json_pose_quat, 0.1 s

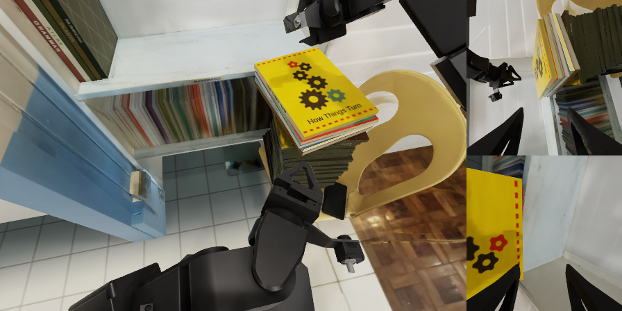R 723 -143 168, 63 32 -70, 63 31 71, 49. L 363 -89 119, 86 -45 -25, -22 11 -97, 49. Base. Camera 220 23 445, 50 0 -87, -1 -100 -1
{"right": {"position": [0.723, -0.143, 0.168], "rotation": [0.202, 0.485, 0.785, 0.328], "gripper": 0.049}, "left": {"position": [0.363, -0.089, 0.119], "rotation": [0.314, -0.410, 0.675, -0.527], "gripper": 0.049}, "base": [0.000, 0.000, 0.000]}

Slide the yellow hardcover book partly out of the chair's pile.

{"right": {"position": [0.754, -0.140, 0.154], "rotation": [0.193, 0.482, 0.791, 0.324], "gripper": 0.050}, "left": {"gripper": 0.050}}
